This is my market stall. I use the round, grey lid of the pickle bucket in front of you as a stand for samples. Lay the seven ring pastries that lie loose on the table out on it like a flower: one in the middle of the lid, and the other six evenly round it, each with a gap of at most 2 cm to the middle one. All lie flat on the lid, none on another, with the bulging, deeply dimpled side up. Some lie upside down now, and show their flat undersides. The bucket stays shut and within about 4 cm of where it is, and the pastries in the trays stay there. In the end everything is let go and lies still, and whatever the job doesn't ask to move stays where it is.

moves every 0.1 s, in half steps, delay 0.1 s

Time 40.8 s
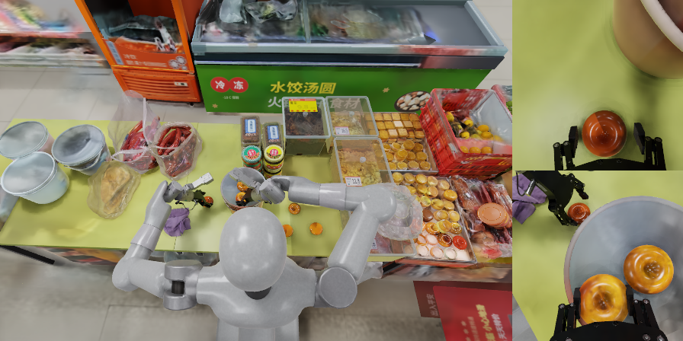C559 R479777380451582530553500585051e587703340 L433816396541586529558500419069e386755301

R500506500500500500509
R500502500500500500507
hold
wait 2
R500494498
R500486500
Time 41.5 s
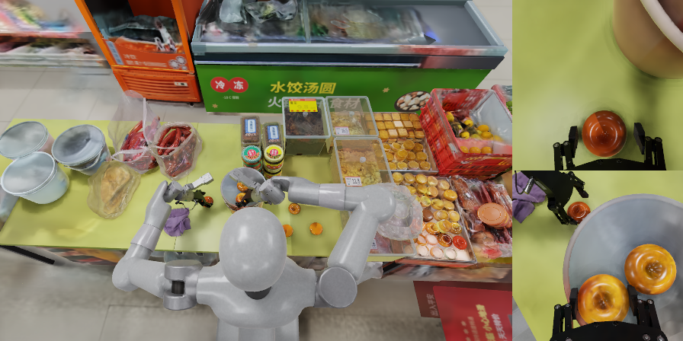C559 R479778380451582530552500585059e586703340 L433816396541586529558500419069e386755301

R500474502
R502468504
R502466504502500500511
R502468504502500500511
R500478504502500500508
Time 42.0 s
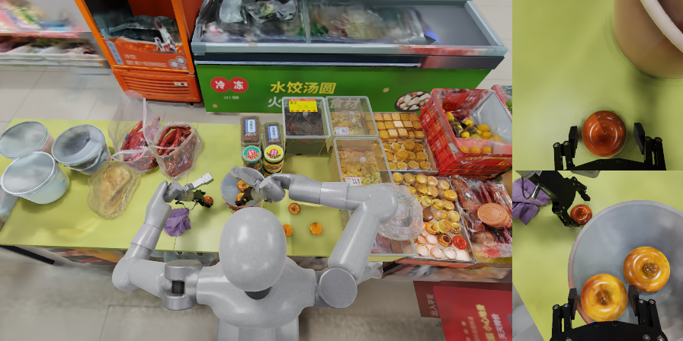C559 R479773380451582529552501585066e587701339 L433816396541586529558500419069e386755301

R500490502
R502496502
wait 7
R514498507e510502495
R549492525502500502500e543508477
R598486542502504506500e579516451
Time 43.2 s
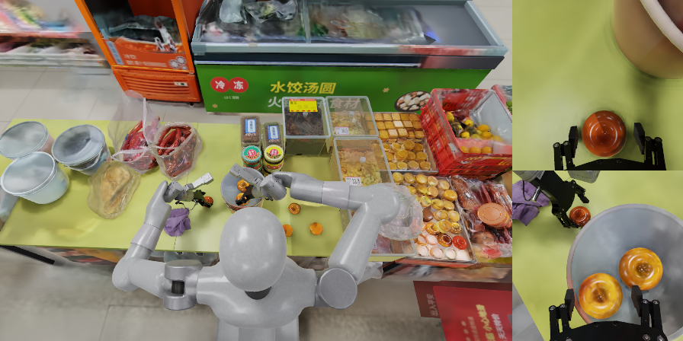C559 R481770381451582530552500586070e590700337 L433816396541586529558500419069e386755301

R638492544500508506500e601524426
R656500535500510502500e597528414
R643506520498512500500e579526419
R596506508498510500500e549518443
R542506502e519508475
